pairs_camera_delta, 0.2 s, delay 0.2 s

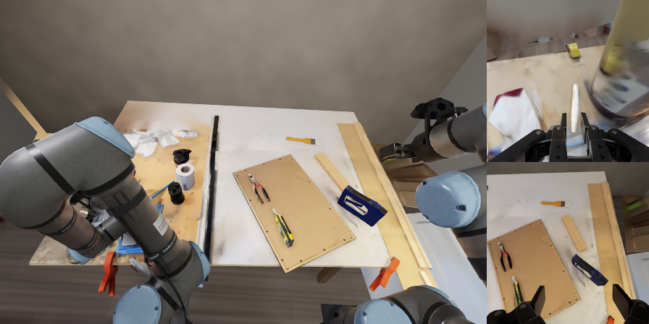R 434 -8 651, 1 22 98, 100 4 -2, 88. L -635 218 963, -65 39 65, 22 -73 65, 23. Camera 899, 3 -66 -75

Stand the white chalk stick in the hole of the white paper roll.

L: position x=+0 y=+1 z=+1 grip=-23
